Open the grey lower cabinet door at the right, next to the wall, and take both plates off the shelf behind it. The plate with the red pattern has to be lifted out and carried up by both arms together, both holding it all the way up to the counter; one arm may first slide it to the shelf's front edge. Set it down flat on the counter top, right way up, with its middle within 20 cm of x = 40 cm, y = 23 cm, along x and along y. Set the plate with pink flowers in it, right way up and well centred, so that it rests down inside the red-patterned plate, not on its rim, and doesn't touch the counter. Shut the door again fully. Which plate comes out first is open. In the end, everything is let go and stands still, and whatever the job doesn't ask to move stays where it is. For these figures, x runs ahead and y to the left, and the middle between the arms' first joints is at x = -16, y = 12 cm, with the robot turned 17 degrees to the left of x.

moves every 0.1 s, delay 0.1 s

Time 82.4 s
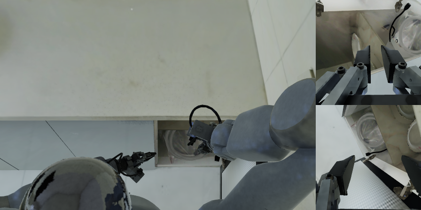C563 R536753344494592538540467586066e557597292 L493795342577549541457587477017e358734272

R497523501502495497500 L491506503
R496523504503495497500 L495504500
R496529510506493496500 L498502500
R496536508506491496500 L498502500
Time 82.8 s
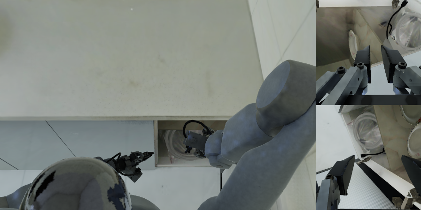C563 R535765345496591542530461587066e556608307 L490796343576550542456587476017e357733272

R497523506504494497500 L498501500
R498522508505495498500
R497527515509493497500
R497534513508492496500
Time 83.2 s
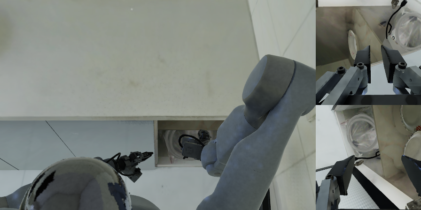C563 R534776348495587550519452586066e556622320 L490797343575550543456587476017e357733272

R496534515509492497500
R497533519511492498500e502554522
R498530516510493497500e503548516
R499529518510493498500
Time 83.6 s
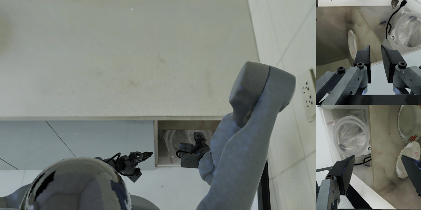C563 R533789354493580560507440580066e555643331 L490797343575550543456587476017e357733272

R497529521511492499500
R500525519510494498500
R498525519511493498500
R497524520512493499500
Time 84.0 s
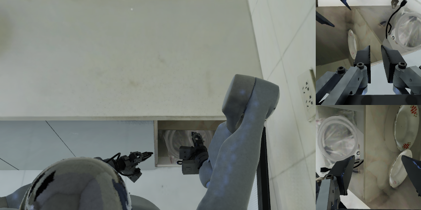C563 R532800361488571570497429571066e554661334 L490797343575550543456587476017e357733271

R499523518510494499500e504540498
R499513513506496499500e506522497
R502509512506498499500
R500508513507497500500
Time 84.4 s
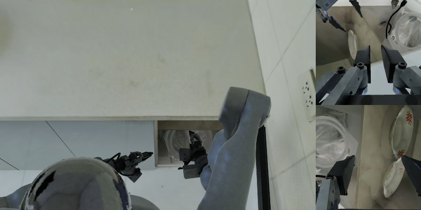C563 R531808366483563576491422562066e554675335 L490797343575550543456587476017e357733271

R500510511506497500500
R499507510505498500500
R498505508504498500500
R498504507503498500500e507508496
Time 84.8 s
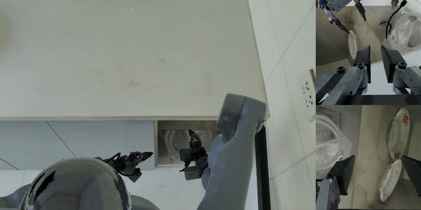C563 R531812369481558579489418556066e554682334 L490797343575550543456587476017e357733271

R499503507503499500500e508507496
R502503507503500500500
R500502506
R500502506503499500500
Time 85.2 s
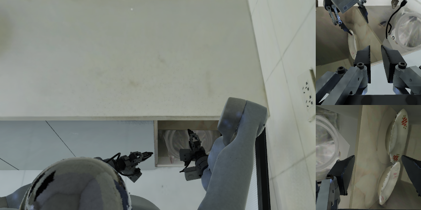C563 R531814370479555581487417554066e556685333 L490797343575550543456587476017e357733271

R500501506503498500500
R500500504
R500499503
R499499502
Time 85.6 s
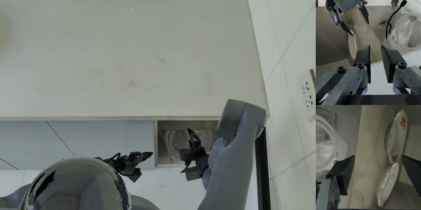C563 R531815371478554581486416552066e556687332 L490797343575550543456587476017e357733271

R499499502e505500498
R500499502e505499498
R502500501
hold
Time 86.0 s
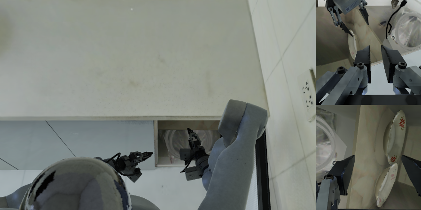C563 R531814372478553582486415551066e556687332 L490797343575550543456587476017e357733271

hold
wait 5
R499502507499501500464
R498504514499502500464
R494504527500503500475
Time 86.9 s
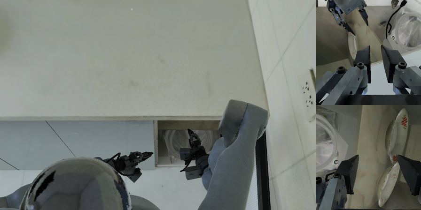C563 R531816373479554581487416553046e556687332 L490797343575550543456587476017e357733271

R492506534499504500493
R492504530500503500500
R493504530500503500500
R493508533499504500500
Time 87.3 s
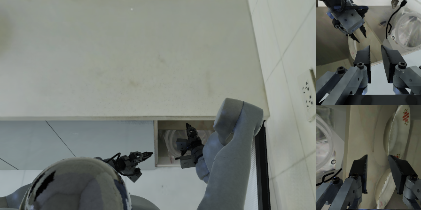C563 R530818384484556581489417555030e553687333 L490797343575550543456587476017e357733271

R492507533499503500500
R492507533499503500500
R493508535499504500500
R492506532500503500500
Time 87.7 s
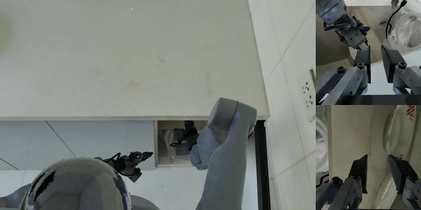C563 R529823397489559580492419558030e549689334 L490797343575550543456587476017e357733271

R493506528500502500500
R495508524499502500500
R495505520
R495504516
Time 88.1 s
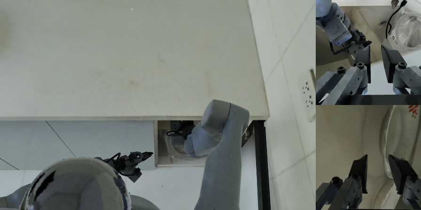C563 R527826407492560580493420559030e545692334 L490797343575550543456587476017e357733271

R496507512
R496506509e501510497
R497504508e502508497
R500504508
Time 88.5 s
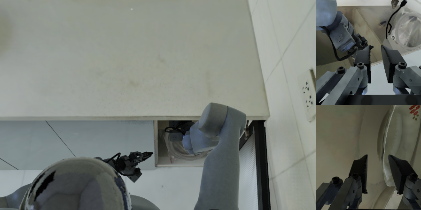C563 R526828411492560580493420559030e544695333 L490797343575550543456587476017e357733271

R499504507
R497503507
R496502504
R497501504
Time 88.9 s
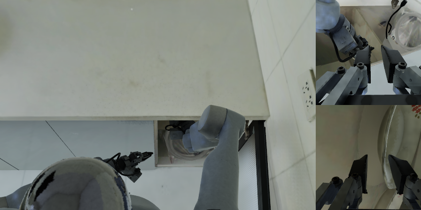C563 R526830414492559580493420559030e544698333 L490797343575550543456587476017e357733271

R496503504
R496502503
R497501501
hold
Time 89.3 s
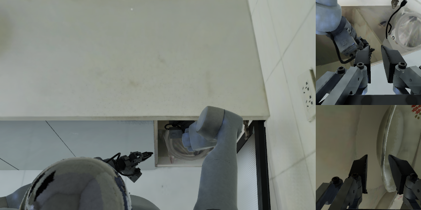C563 R526831415492559580494419559030e543699333 L490797343575550543456587476017e357733271

R498500500
R498500500
R498500500
hold
hold
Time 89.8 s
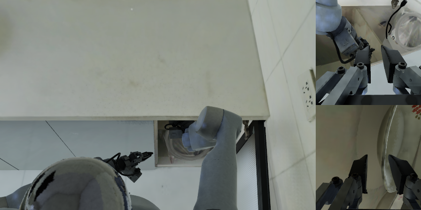C563 R526831415492559580494420559030e542699333 L490797343575550543456587476017e357733271

hold
hold
R500500500500501500470 L500500500500500500513
R500500500500501500470 L500500500500500500513
R499499500500500500482 L500500500500500500509
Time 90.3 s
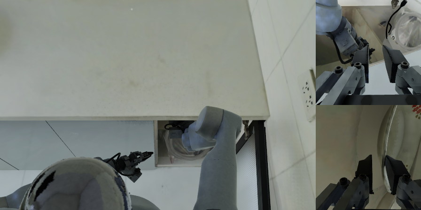C563 R526831415492559580494419559011e542699333 L490797343575550543456587476025e357733271

hold
hold
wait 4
R500500497
R500500493
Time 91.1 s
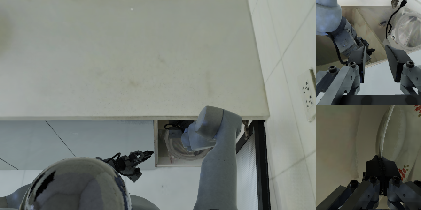C563 R526831415492559580494420559004e542698333 L490797343575550543456587476030e357733271

R501501486499498500498
R502501481499497500498
R502501474498496500498
R503501468497495500498
